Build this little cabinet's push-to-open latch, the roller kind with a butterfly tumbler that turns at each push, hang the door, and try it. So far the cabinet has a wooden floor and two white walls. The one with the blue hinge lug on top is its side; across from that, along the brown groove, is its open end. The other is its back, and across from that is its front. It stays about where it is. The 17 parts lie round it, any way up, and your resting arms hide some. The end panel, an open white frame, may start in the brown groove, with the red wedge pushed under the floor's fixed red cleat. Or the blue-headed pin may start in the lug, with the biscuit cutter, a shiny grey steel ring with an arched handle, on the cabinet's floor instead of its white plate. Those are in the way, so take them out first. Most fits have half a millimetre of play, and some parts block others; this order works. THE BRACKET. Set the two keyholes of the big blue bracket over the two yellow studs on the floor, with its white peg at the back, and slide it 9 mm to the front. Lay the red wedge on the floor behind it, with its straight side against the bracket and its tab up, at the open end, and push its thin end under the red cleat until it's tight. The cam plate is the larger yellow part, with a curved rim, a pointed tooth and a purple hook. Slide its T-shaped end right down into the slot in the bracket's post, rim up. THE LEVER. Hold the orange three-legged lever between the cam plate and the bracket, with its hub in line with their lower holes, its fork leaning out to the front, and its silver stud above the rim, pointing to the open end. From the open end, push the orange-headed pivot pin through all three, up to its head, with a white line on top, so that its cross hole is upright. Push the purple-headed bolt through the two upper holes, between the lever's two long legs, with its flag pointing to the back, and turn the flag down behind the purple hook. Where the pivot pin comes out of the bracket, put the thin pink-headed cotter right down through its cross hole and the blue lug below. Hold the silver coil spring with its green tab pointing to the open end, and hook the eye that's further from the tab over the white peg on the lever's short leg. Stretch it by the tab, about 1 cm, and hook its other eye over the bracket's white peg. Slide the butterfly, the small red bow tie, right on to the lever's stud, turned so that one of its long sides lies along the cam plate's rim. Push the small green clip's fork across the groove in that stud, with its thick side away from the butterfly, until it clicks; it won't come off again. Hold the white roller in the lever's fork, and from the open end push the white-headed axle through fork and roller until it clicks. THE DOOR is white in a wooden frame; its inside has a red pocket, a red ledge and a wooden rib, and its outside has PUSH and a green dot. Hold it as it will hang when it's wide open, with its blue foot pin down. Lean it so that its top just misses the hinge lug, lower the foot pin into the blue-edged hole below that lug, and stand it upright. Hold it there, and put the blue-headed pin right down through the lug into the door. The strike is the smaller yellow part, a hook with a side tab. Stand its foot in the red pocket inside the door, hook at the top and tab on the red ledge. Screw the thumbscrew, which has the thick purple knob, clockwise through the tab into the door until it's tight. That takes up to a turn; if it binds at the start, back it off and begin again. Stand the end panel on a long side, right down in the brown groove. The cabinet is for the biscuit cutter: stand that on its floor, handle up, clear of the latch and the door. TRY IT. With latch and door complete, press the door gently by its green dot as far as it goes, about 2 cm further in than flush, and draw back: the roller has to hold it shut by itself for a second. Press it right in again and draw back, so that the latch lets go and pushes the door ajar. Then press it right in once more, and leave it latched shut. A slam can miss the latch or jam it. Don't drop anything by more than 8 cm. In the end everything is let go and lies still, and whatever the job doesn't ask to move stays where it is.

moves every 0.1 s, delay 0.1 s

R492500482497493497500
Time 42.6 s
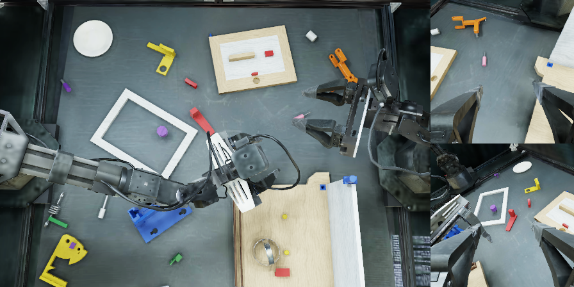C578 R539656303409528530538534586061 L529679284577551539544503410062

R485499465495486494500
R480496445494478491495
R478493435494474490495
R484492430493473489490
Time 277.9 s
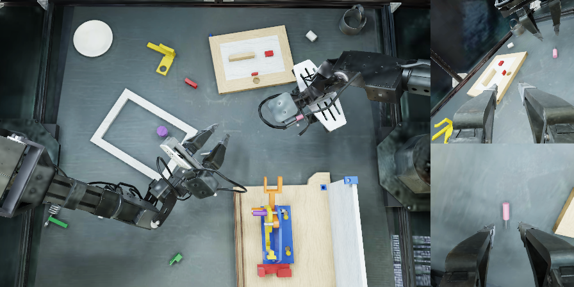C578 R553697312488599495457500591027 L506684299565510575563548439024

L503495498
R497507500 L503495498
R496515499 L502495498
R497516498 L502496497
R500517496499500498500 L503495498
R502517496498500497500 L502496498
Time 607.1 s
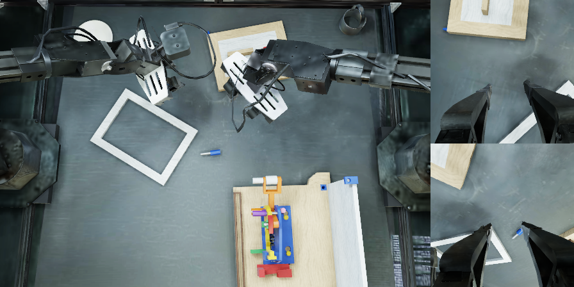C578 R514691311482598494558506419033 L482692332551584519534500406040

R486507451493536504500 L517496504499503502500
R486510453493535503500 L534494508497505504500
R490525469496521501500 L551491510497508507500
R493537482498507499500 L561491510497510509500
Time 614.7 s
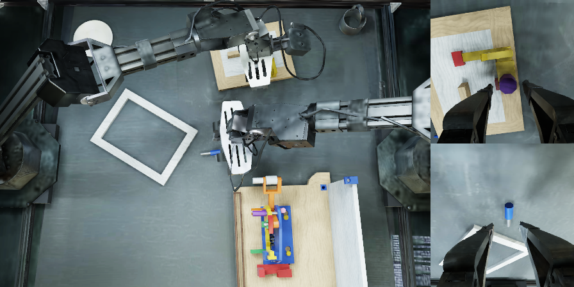C578 R503704293472596497511500401029 L528702339523597502510500400037

R509523493500498495500 L500509500
R509522493500497496500 L500510499
R509519494500498496500 L500506500
R509519494500498495500 L500504500500500500495
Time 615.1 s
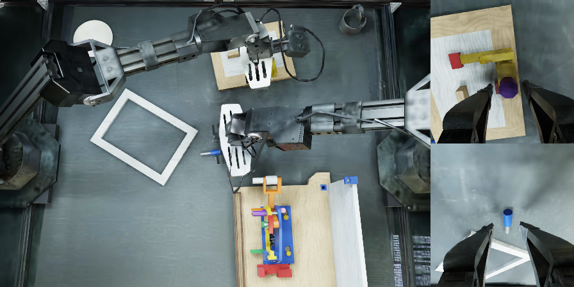C578 R503706292473596497511500401029 L528705339522597502510499400037

R509520494500498495500 L500502499499501500495
R509518494499498496500 L499502500500501501490
R507517494499498496500 L499501500500500501490
R507519494500498496500 L499501500500500500490
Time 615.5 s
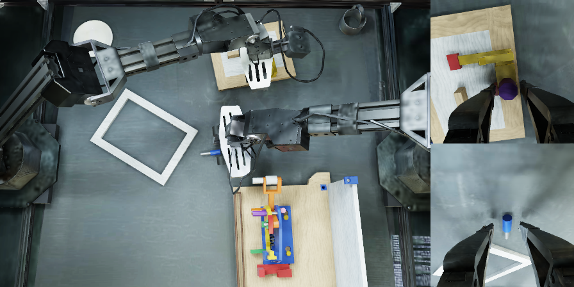C578 R503709292474597497512500401029 L528705339522597501510499401028

R507518496500498496495 L499500501500500500490
R506514495500498497495 L499500501500500500490
R506512495500498497490 L499500500500501500495
R507511495500498497490 L499500500500501500495
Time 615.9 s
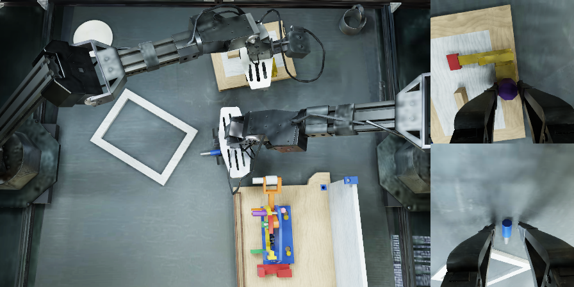C578 R504710292475597497512500401023 L528705339523597501510499401022

R507511495500498497490 L499501500500500501495
R507511495500498497492 L498501500500500501505
R507511495500498497493
R507511495500498497495
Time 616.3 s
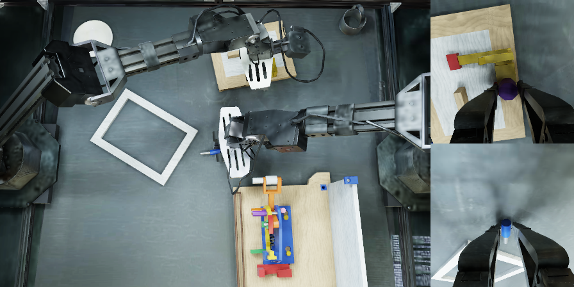C578 R503710292474597497512500401011 L528705339522597501510499401022

R507511495500498497495
R508511495500498496495
R508511495500498496505
R507511495499499497500
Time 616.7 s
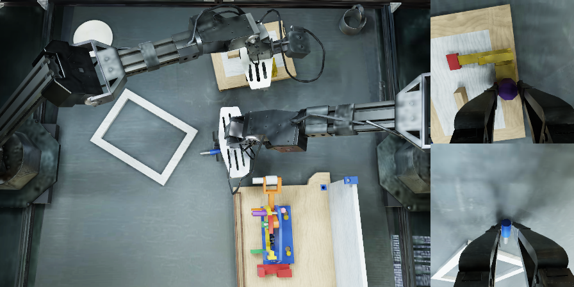C578 R503710292474597497512500401011 L528705339522597501510499401022

R508512494499499497500
R507511495500498497500
R508511495500498496500
R508511495500498496500
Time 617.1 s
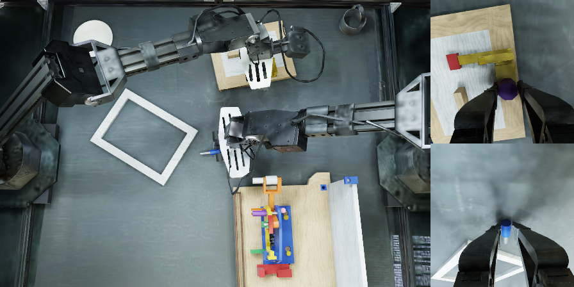C578 R503710292474597497512500401011 L528705339522597501510499401022

R508511495500498497500
R508512496500499497500
R507511495500498497500
R508511495500498496500
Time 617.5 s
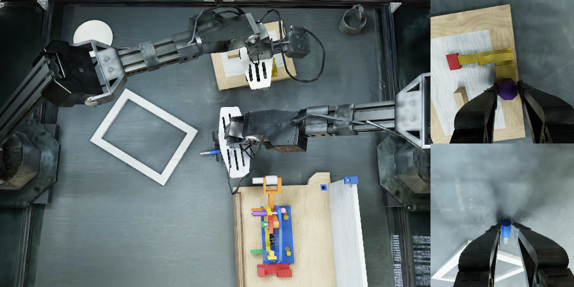C578 R503710292474597497512500401011 L528705339522597501510499401022

R508511496500499496500
R508512495499499496500
R507511495499499497500
R507511495500499497500
